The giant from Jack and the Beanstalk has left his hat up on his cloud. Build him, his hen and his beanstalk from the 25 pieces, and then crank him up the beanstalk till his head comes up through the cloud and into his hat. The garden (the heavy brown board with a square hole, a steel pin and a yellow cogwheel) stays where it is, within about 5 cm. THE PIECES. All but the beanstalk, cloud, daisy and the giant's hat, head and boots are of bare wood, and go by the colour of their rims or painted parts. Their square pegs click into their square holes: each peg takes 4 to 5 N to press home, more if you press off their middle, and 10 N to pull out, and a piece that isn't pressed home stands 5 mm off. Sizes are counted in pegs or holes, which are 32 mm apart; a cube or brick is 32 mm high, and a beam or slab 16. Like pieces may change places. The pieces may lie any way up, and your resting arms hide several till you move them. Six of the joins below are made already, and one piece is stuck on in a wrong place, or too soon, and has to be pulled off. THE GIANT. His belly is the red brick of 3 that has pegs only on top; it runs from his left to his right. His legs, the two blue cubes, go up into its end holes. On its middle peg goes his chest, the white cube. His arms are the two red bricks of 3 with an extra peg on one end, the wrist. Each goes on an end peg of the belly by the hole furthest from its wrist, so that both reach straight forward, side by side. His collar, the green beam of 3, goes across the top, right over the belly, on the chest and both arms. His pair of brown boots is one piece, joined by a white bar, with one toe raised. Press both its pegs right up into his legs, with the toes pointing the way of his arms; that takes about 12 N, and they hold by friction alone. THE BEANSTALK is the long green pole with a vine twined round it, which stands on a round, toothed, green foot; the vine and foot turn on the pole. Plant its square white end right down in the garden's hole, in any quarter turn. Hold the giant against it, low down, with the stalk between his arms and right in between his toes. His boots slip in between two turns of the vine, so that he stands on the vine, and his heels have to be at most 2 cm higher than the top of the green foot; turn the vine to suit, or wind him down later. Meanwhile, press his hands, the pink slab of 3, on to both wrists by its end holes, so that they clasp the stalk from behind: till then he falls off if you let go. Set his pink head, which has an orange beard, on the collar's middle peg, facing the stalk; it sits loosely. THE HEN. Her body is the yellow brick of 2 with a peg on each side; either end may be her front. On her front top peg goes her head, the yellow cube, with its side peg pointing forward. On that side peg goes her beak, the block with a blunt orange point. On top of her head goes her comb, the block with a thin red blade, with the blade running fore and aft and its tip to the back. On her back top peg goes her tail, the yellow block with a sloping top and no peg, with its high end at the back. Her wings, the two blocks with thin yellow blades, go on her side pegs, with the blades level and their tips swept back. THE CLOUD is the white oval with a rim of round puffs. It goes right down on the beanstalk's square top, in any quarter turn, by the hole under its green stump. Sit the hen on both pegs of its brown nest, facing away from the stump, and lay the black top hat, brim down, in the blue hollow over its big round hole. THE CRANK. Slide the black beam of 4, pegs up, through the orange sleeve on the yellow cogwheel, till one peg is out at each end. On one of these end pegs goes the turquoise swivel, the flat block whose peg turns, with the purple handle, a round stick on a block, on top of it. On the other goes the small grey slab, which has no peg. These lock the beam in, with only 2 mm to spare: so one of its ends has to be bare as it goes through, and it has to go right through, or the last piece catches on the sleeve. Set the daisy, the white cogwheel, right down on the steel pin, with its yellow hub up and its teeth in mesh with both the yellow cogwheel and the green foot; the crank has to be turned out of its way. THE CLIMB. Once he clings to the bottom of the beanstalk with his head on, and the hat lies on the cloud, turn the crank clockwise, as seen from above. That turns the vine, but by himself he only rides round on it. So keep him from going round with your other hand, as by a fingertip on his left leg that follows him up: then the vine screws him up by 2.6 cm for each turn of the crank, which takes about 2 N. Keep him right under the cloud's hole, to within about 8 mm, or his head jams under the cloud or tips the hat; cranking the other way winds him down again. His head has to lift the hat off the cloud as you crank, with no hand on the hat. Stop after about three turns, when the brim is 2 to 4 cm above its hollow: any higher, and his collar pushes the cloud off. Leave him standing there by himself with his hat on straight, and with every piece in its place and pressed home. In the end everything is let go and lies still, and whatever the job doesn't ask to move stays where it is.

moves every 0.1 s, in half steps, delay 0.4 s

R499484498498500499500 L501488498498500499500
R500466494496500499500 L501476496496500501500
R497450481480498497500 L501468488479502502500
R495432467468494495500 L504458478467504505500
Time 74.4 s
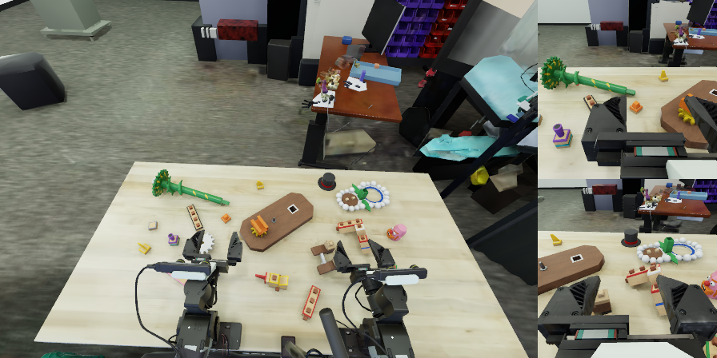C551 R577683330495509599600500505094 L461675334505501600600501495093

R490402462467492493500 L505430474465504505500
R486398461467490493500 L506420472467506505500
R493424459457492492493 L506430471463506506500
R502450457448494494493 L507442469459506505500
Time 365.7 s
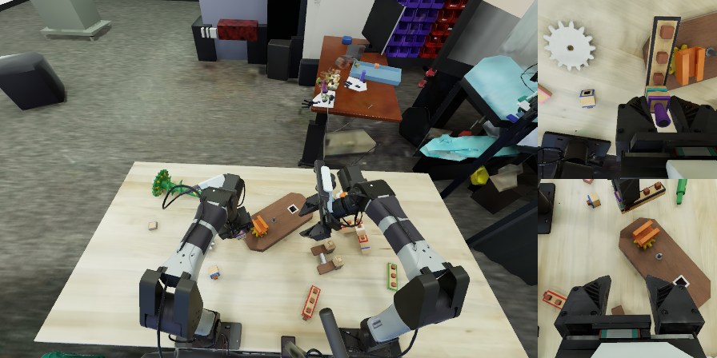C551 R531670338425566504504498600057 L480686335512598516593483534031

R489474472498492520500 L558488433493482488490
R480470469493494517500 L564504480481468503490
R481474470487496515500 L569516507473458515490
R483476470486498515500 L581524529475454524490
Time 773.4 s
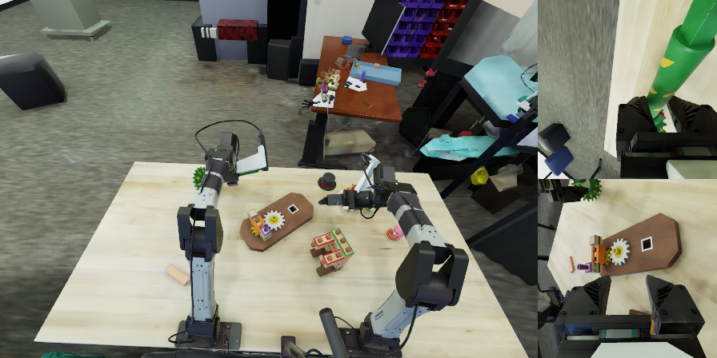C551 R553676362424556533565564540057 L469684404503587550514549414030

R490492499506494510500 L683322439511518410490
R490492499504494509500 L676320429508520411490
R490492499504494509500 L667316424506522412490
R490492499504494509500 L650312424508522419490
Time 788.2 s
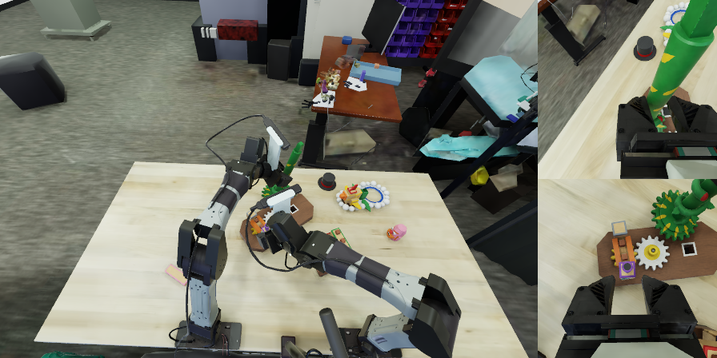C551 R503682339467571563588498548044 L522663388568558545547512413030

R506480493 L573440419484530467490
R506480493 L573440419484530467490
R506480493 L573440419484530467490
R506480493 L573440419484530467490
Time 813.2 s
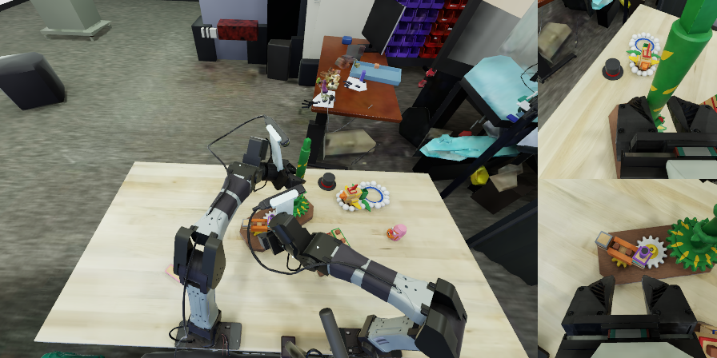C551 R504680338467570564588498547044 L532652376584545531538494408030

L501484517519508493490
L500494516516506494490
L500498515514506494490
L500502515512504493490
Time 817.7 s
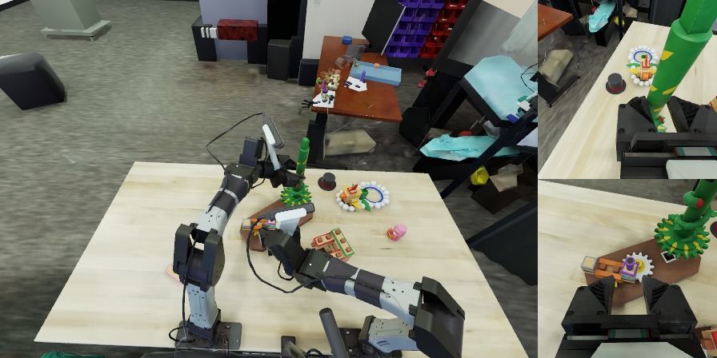C551 R507679344480549585597499524044 L533650378589536529529504404030

R506506502
R506506502
R506506502
R506506502
R506506502
R503504503
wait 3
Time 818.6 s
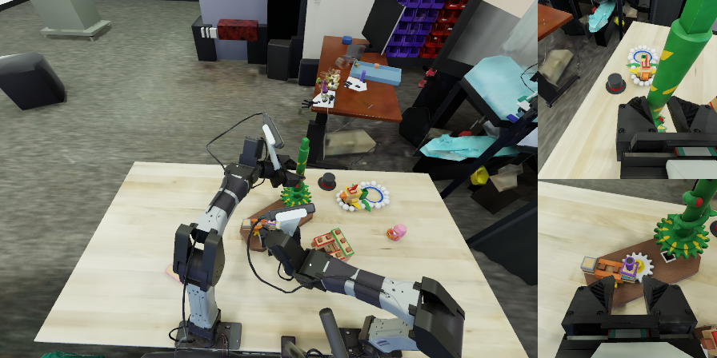C551 R507680344481549585597499523044 L533650378589536529529504404030

hold
R500508508
R498512516
R489516526
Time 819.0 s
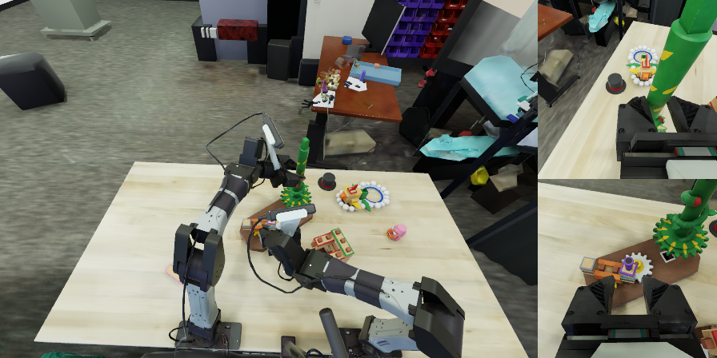C551 R507680344481548585597499522044 L533650378589536529529504404030

R483518533500496500500
R480514534501496502500
R481504532501494504500
R480498526501494502500
R483502522
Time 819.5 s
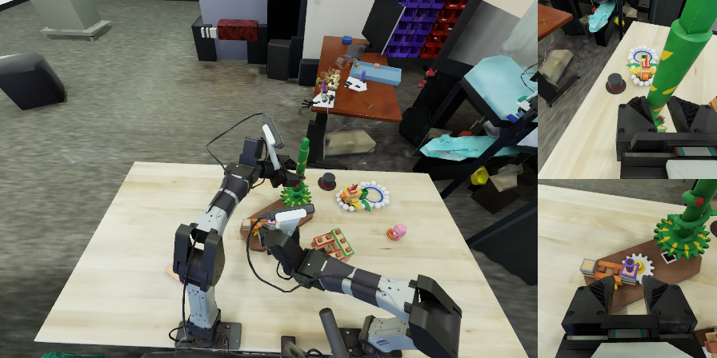C551 R507681345481548586598499521044 L533650378589536529529504404030

R483502522
R483498518
R484496518500496500500
R486498519
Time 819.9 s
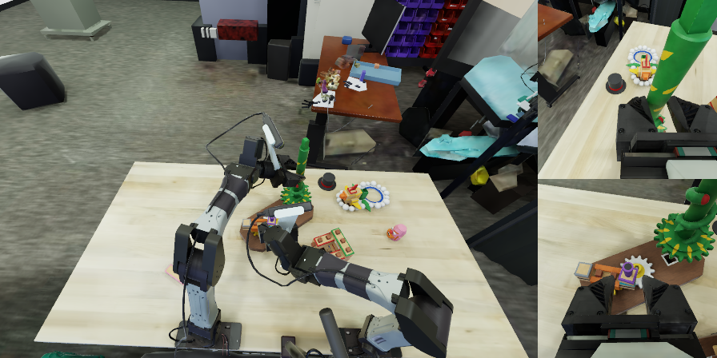C551 R507684349482548586598500521044 L533650378589536529529504404030

R486496519
R487492515
R486488513
R485486510501496502495
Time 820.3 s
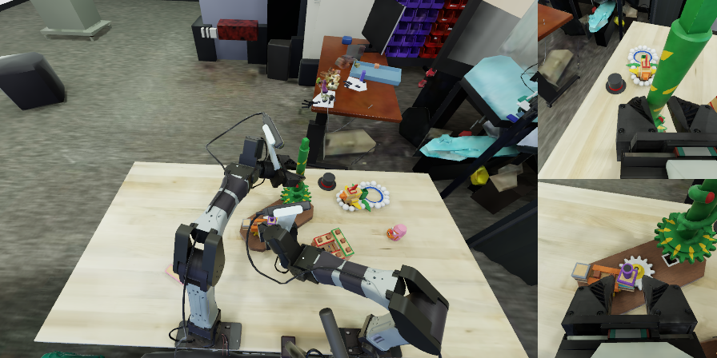C551 R506686351482549585598499521044 L533650378589536529529504404030

R485486510501496502495
R485486510502496501494
R485486510502496501494
R485486510501496502494
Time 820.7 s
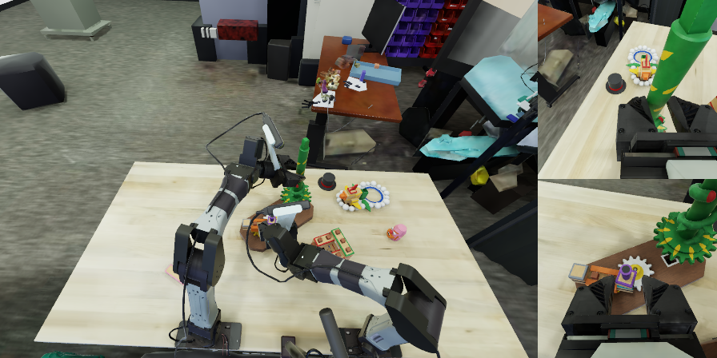C551 R507687352483549585598498520043 L533650378589536529529503404030

R485488508501496502494
R485488508502496501494
R485488508502496501494
R487488509502496501494
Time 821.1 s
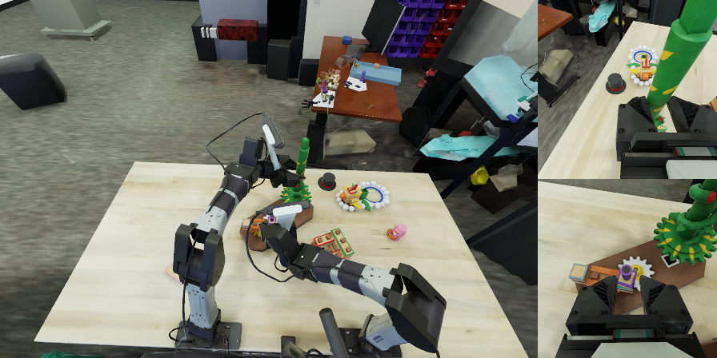C551 R507687352483549585598499520035 L533650378589536529529503404030

R487488509502496501494
R487488509502496501494
R487490509500496500494
R487490509500496500494
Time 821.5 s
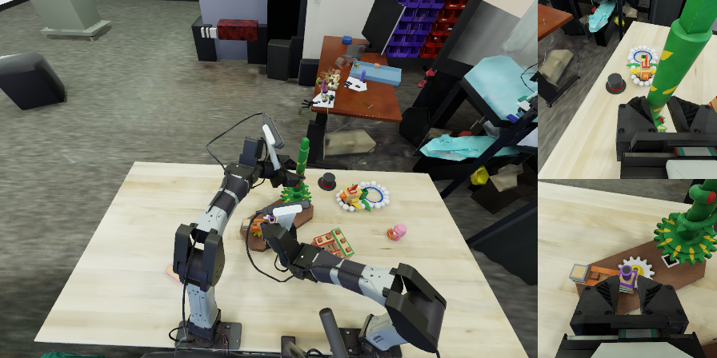C551 R507687352483549586598499520027 L533650378589536529529503404030

R488490507500496500494
R490494506500496500494
R493496504500496500494
R493496504500496500495
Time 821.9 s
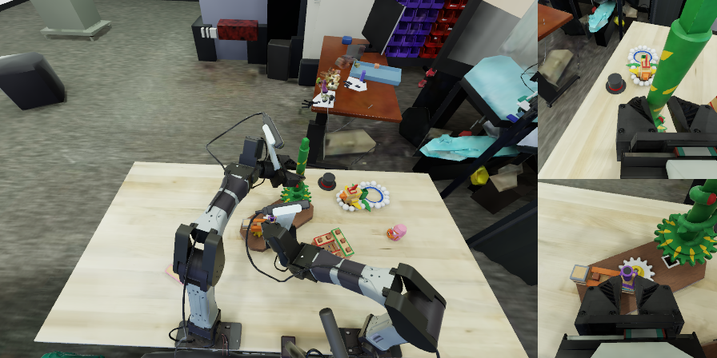C551 R506686352483549586598499521018 L533650378589536529529503404030

R493496504500496500495
R491496504500496500507
R493496504
R493496504
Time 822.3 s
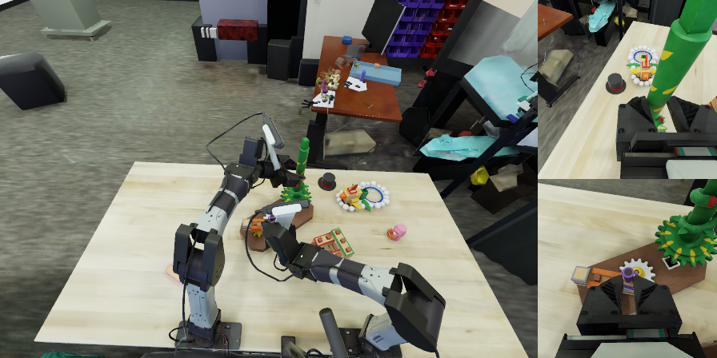C551 R506686352482548586598499521016 L533650378589536529529503404030

R493496504
R493496504
R493496504
R493496502
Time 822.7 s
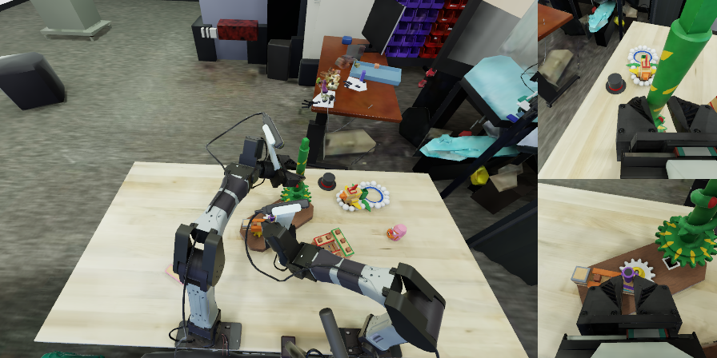C551 R506686352482548586598498521016 L533650378589536529529503404030

R493496502
R494496500
R494496500
R494496498
R494496498
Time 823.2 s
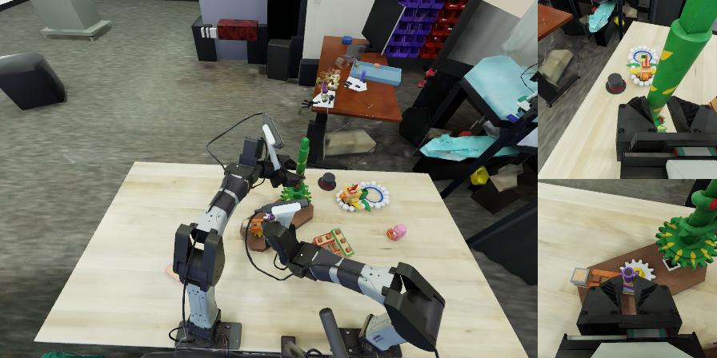C551 R506686353482548586598498522016 L533650378589536529529503404030

R494496498
R494498498
R494498498
R494496498
R494496498
R494496498
R494496498
R494498498
R496498499
R496498501
R496498501
R496498501
R496498499
R498498493
R499500487
R504502487
R503502482
R503502476
R501502473
R503502474
R503502476
R502502478
R502504478
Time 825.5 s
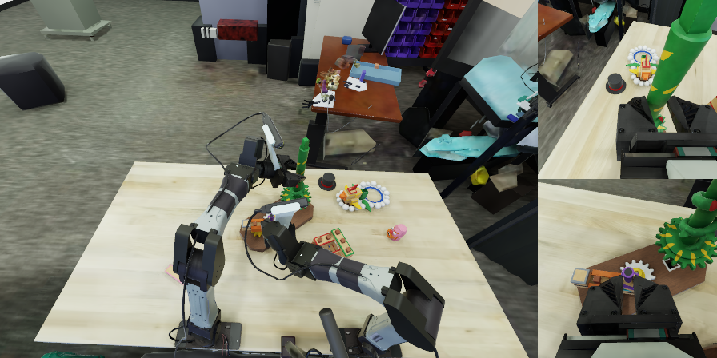C551 R506686353482548586598497522016 L533650378589536529529503404030

R502502478
R502502478
R502502480
R502502480
R502502480
R502502480
R502502480
R503502482
R501502488
R503502497
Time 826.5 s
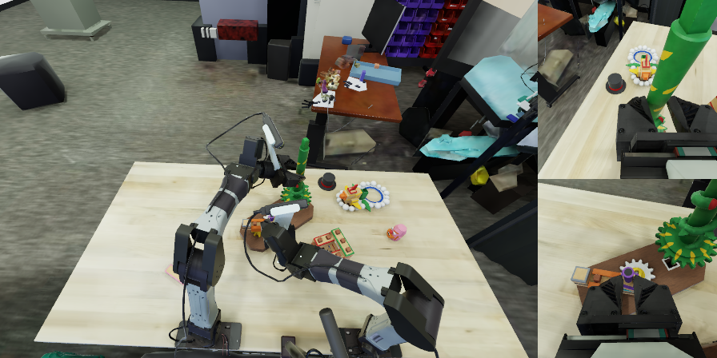C551 R506686352483548586598497521016 L533650378589536529529503404030

hold
hold
hold
hold
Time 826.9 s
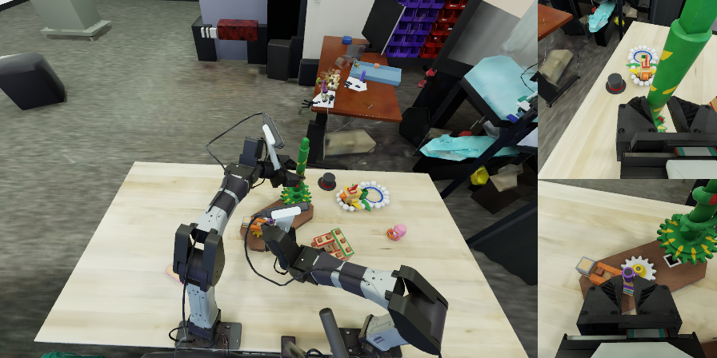C551 R505686350482548586597498522016 L533650378589536529529503404030

hold
hold
hold
hold
R499502496
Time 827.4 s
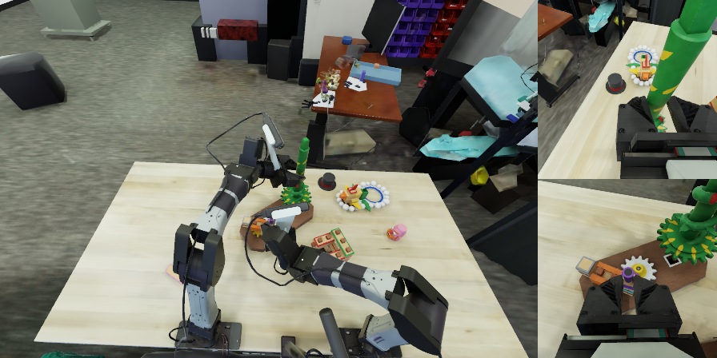C551 R505686350481548586598498522016 L533650378589536529529503404030

R496502491
R497502489
R494502486
R493502481
R494502486
R494502490
